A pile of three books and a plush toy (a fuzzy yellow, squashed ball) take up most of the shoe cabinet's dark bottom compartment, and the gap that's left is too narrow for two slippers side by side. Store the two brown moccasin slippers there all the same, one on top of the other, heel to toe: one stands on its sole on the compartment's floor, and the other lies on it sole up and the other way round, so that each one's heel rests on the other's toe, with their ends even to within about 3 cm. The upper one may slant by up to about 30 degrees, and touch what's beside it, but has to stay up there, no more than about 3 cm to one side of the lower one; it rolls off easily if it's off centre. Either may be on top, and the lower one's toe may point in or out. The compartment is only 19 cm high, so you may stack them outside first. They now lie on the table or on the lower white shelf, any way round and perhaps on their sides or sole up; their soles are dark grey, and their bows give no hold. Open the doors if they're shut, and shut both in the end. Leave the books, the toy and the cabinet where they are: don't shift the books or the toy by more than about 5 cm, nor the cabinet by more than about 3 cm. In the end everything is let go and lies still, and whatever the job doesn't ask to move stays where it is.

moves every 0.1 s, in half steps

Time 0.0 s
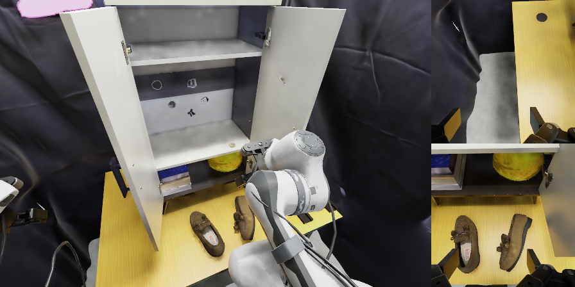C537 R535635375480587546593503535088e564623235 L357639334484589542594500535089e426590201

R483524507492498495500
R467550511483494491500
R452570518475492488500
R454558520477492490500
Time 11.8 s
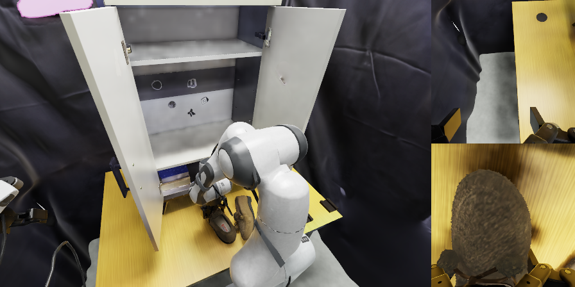C537 R504726393511598483583500555085e531568340 L357639334484589542594500535089e426590201

R500500496498500500460
R500500496498500500460
R500500496498500500460
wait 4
R500474496
R499448494
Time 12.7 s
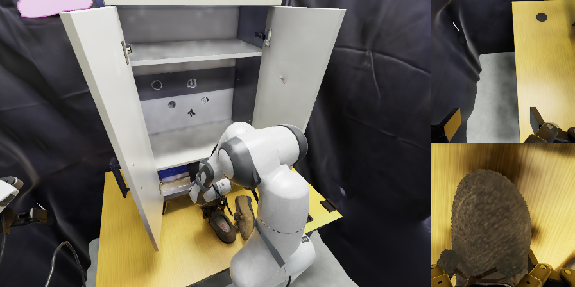C537 R505726393511598483583500555085e531568339 L357639334484589542594500535089e426590201

R478424478502482498490
R457404464506466500490
R440390455510452501490
R438386449512444503490
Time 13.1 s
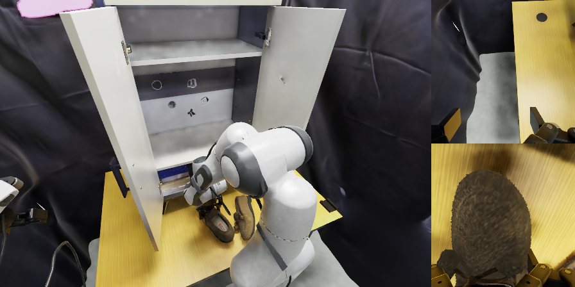C537 R498719389514598486575499566085e532566332 L357639334484589542594500535089e426590201

R454390452514440503490
R469396459512438503490
R483402466512438503490
R490408473510438503490
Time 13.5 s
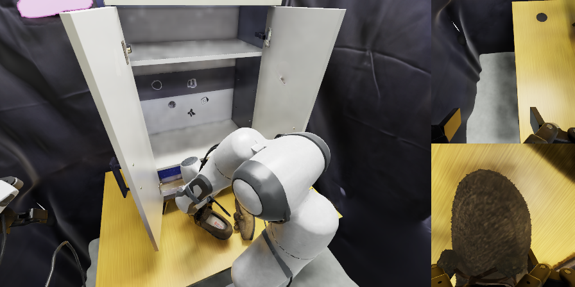C537 R491708383515599495554496584085e536563318 L357639334484589542594500535089e426590201

R498412478510438503490
R502416478508438503490
R506418480508436503490
R508420481506436502490
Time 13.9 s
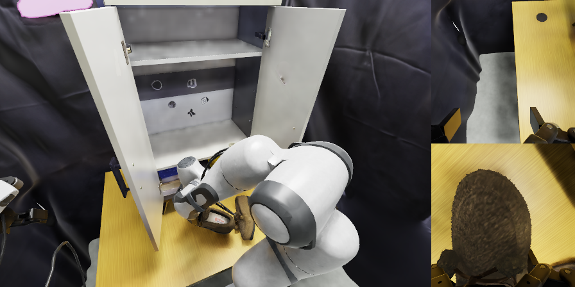C537 R490701380514599502528494596085e542562307 L357639334484589542594500535089e426590201

R509424483506436502490
R511426485504436504490
R513430489504436504490
R513432489502436504490
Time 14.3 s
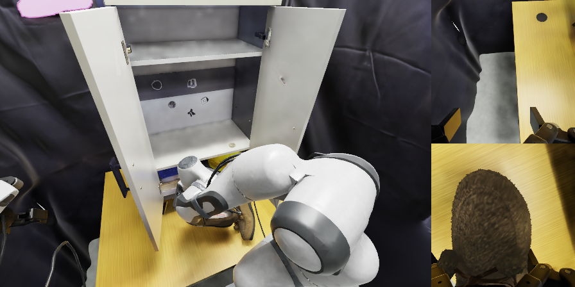C537 R491695378512599507500493600085e549563299 L357639334484589542594500535089e426590201

R511434491502436504490
R507436491500436504490
R505436492500436504490
R503438492500436506490
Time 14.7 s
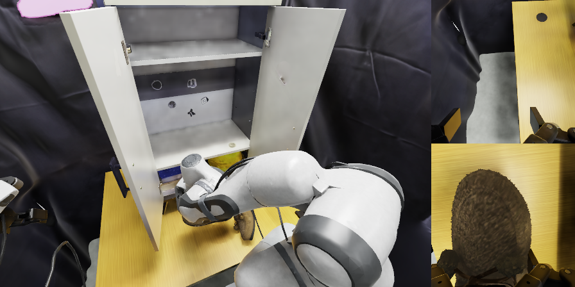C537 R492690377509599509475493596085e555565295 L357639334484589542594500535089e426590201

R502438494498436506490
R502440494498436504490
R500440494498436504490
R498442496496436504490
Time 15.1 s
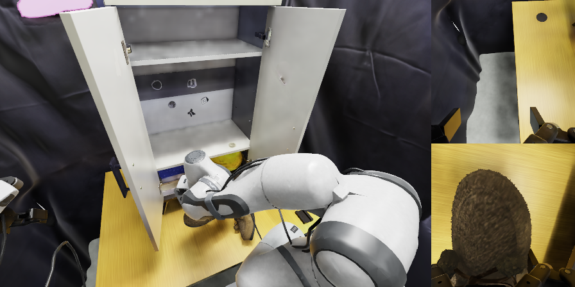C537 R492686377505599510445495583085e562566293 L357639334484589542594500535089e426590201

R498442498496436504490
R498442500496436504490
R496442504496436504490
R493440507494436503490
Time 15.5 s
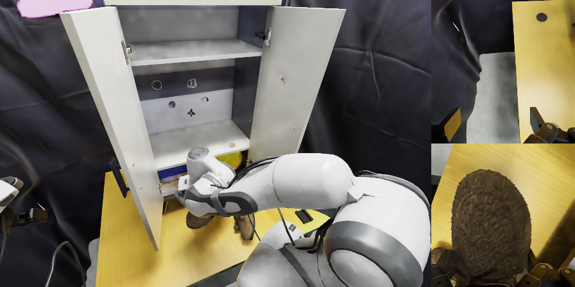C537 R492682376502600508424497564085e567568293 L357639334484589542594500535089e426590201

R491440509494436501490
R491442511494436501490
R491444513494436500490
R491444513494436500490
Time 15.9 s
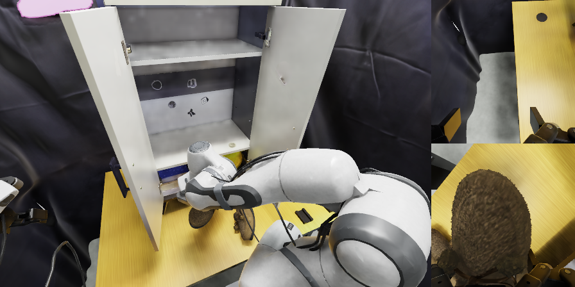C537 R492679377501600505408499540085e570568295 L357639334484589542594500535089e426590201

R491446515492436499490
R489448517492436497490
R491456515494454500490
R491462513496470500490
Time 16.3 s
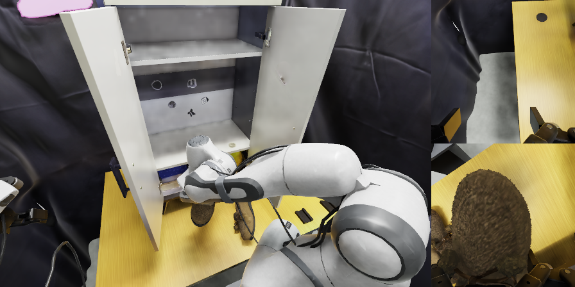C537 R491676378502600503402501517085e572568298 L357639334484589542594500535089e426590201

R493468509496482500490
R495470508498488500490
R495470508498490500490
R495470508498490502490
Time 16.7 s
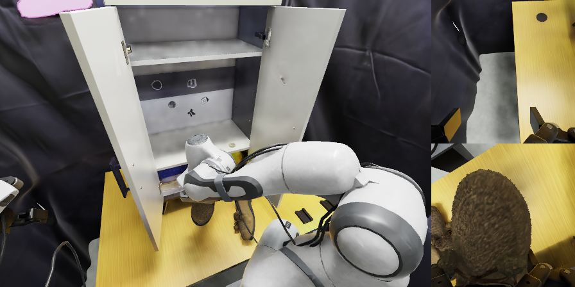C537 R491675379502600503401502512085e571568299 L357639334484589542594500535089e426590201

R495472508498492502490
R496482504
R498490500
R498498496
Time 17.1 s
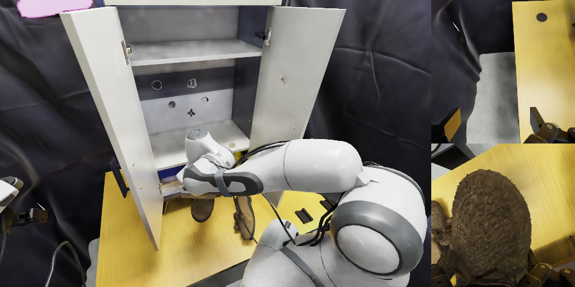C537 R490672380502600502400502509085e572568299 L357639334484589542594500535089e426590201

R499502494
R499502494
R499502494
R499502494
R498502496
R500502496
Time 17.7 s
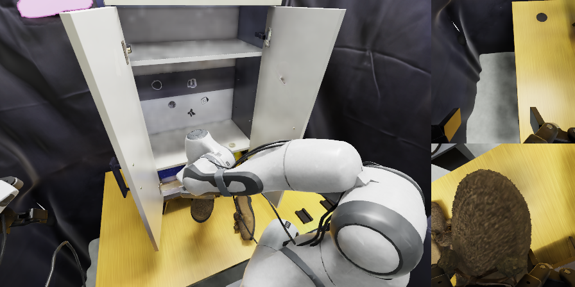C537 R490672380502600502400501509085e572568300 L357639334484589542594500535089e426590201

hold
hold
hold
hold
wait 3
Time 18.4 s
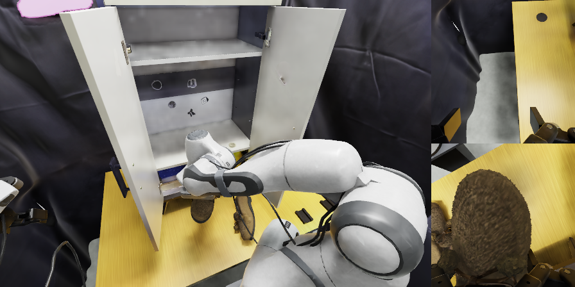C537 R490672380502600501400502509085e572568299 L357639334484589542594500535089e426590201

hold
hold
hold
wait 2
R500510530506492502490
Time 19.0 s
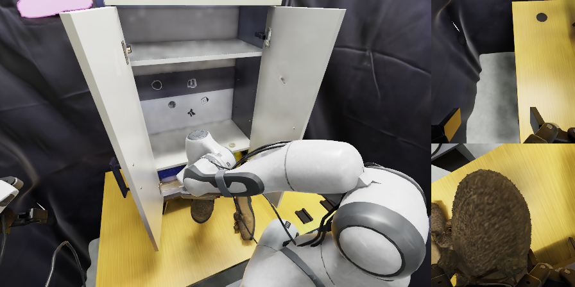C537 R490672379501600502400501509085e572568299 L357639334484589542594500535089e426590201

R501520560514484503490
R504524569516482503490
R509534585518478501490
R510540595518476499490
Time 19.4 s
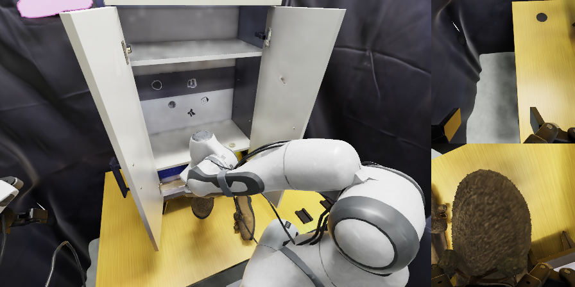C537 R490673386497600507400497501085e572568300 L357639334484589542594500535089e426590201

R509538587518478497490
R508540593518478497490
R508542597520474498490
R507538589518476497490
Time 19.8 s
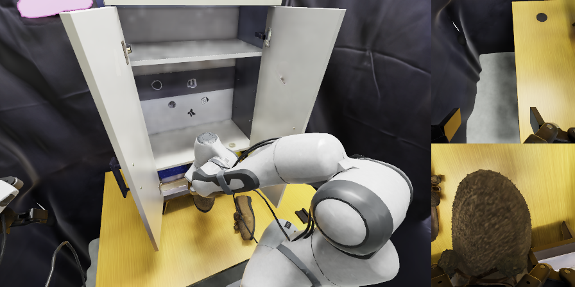C537 R490678399493598516401495488084e567566305 L357639334484589542594500535089e426590201

R508542593520476498490
R506542597520474496490
R505536583518480496490
R507536581517480493490
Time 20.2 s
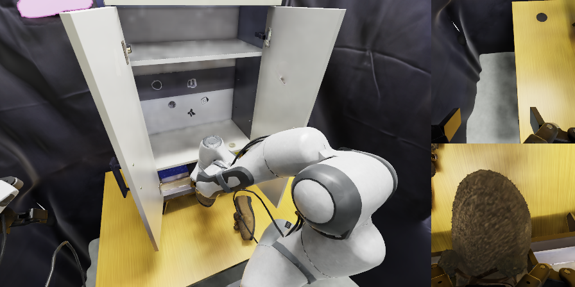C537 R491683409489597524403494477084e561564311 L357639334484589542594500535089e426590201

R505534583519480494490
R503534581517482493490
R502536574515484493490
R499536560511488493490e447498560
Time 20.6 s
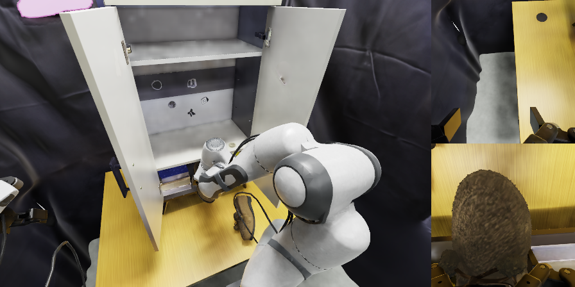C537 R491687417487595529405496469084e555563317 L357639334484589542594500535089e426590201

R494534552509492493490e449500556
R490534543504494494490
R489532539504496494490
R489524533504498494490
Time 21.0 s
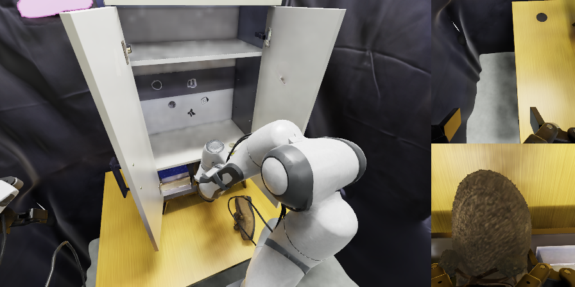C537 R491691421487594530406497467084e551563322 L357639334484589542594500535089e426590201

R492518527502498494490
R494512522502498496514
R494506520
R497504518
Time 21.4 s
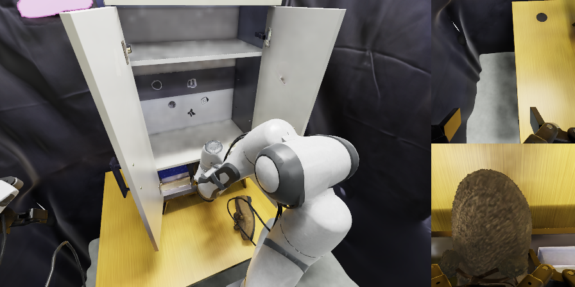C537 R490692423487594531406498467088e549563324 L357639334484589542594500535089e426590201

R497504516
R497506512
R497508508
R500508504
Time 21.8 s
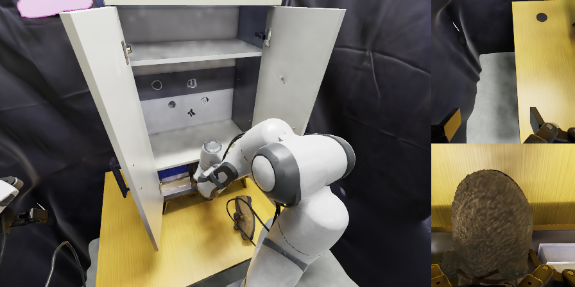C537 R490692424488594532406499466088e547563325 L357639334484589542594500535089e426590201

R500506502
R502504500
hold
R502490498
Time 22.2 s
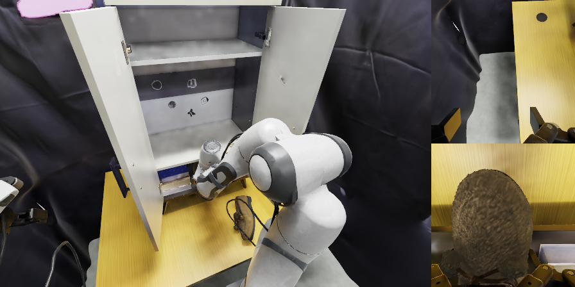C537 R489692425488594532406500466088e546563325 L357639334484589542594500535089e426590201

R502480496
R502470496
R505460492
R507450485e570502474
R508442479e585504467
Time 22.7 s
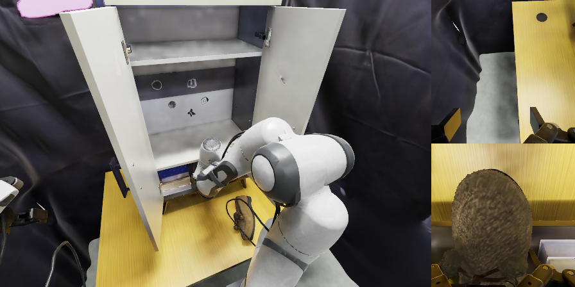C537 R490690426489594532406501465088e548563324 L357639334484589542594500535089e426590201

R508436473
R509436467
R508450471
R508466475
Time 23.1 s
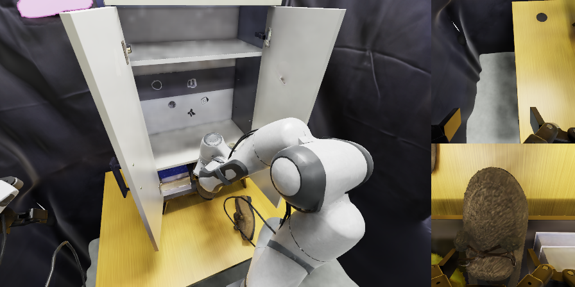C537 R490683424488594532407500464088e556564321 L357639334484589542594500535089e426590201

R506480476
R506488478
R506492478
R504492480
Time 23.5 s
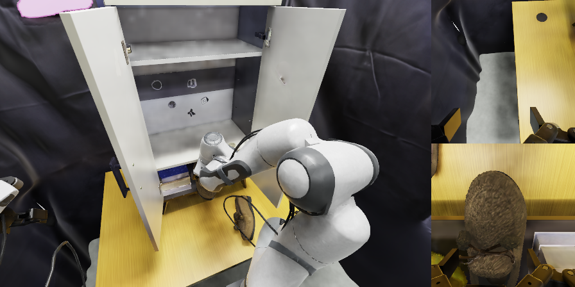C537 R490682423488594532406500465088e559564320 L357639334484589542594500535089e426590201

R503492486
R505494492
R504498498
R504500502
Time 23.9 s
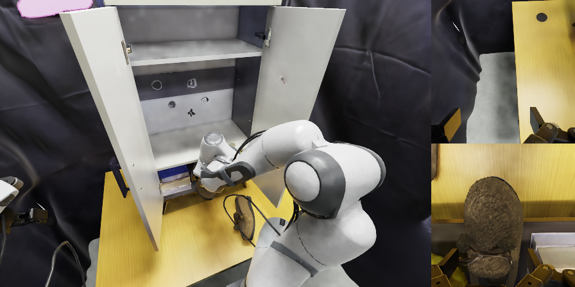C537 R491681421488594531406499466088e561564318 L357639334484589542594500535089e426590201

R504502504
R502502504
R500502504
R500504504
R500504504
R500504504
R500504504
R500504504
R505484488
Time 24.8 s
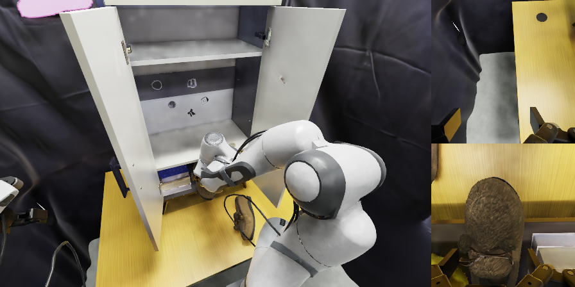C537 R491681421488594531406499466088e562564318 L357639334484589542594500535089e426590201

R510464473
R520448449
R524434430
R531442410
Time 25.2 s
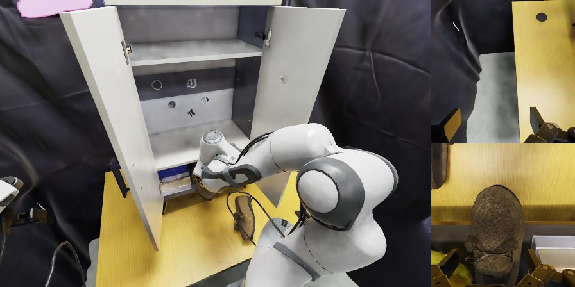C537 R493676416491595531406502466088e567566313 L357639334484589542594500535089e426590201

R535454396501500506500
R537468389501500506500e637570401
R528478408501500506500e613564423
R541486419499504510500
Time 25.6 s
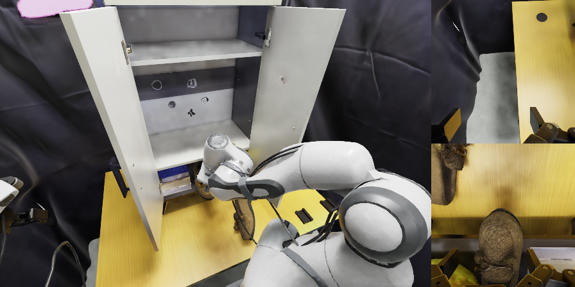C537 R498672404491594532406503467088e581572301 L357639334484589542594500535089e426590201

R556492428497506512500
R564496435495508510500
R574506456495510512500
R576516474493510513500e570574435
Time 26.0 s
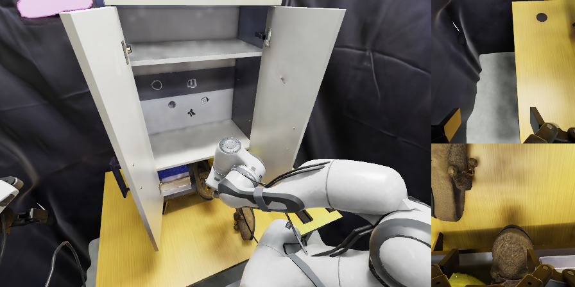C537 R509672398491595530404500474088e590580291 L357639334484589542594500535089e426590201

R583526489493512515500e560568449
R561524493493506513500
R554530496491506515500
R554538500491506515500
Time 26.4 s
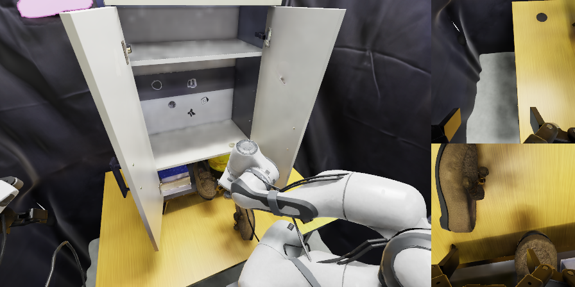C537 R520677398489596527402494482088e595585286 L357639334484589542594500535089e426590201

R564548505489508515500e531532493
R548538506493506513500e532532497
R542544507493506513500
R539550511491508513500
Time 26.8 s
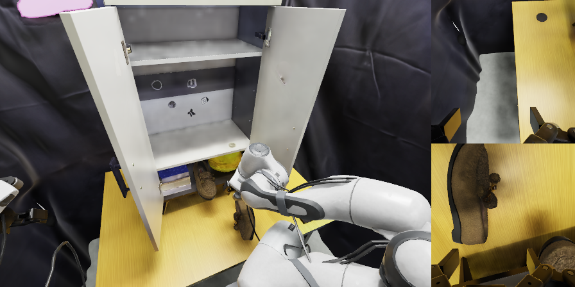C537 R529683399488596524401490489088e597587285 L357639334484589542594500535089e426590201

R543556516491512513500
R539550517493510511500e514502529
R535550519493510507500e511494537
R527546518494510505500
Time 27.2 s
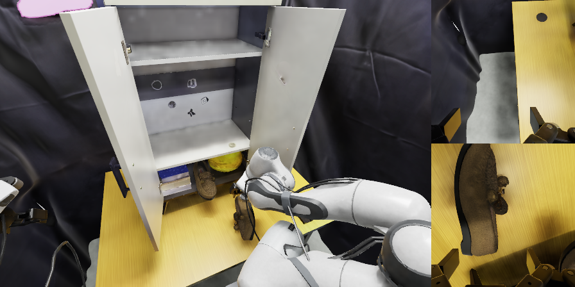C537 R537691400485597520401485497088e598588287 L357639334484589542594500535089e426590201

R517542517494510505500
R510538519494510503500
R506532519494508501500
R504528518496508502500e506490547
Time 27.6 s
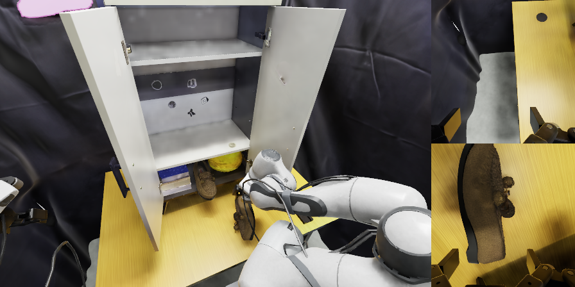C537 R540696400485597517401484502088e598586290 L357639334484589542594500535089e426590201

R504524518496506502500e509494543
R503522516498506504500
R501520516498506504500
R501520514498506504500
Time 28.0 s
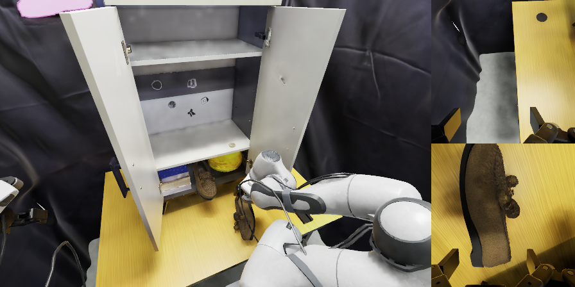C537 R542699401486598516401485505088e598585294 L357639334484589542594500535089e426590201

R499516514
R497512514
R493508513
R493506513e510504519
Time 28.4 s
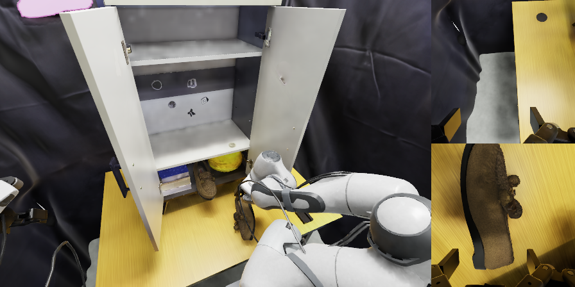C537 R542700401486598515401485507088e598585295 L357639334484589542594500535089e426590201

R491504511e511506517
R491504511
R491502509
R493500507
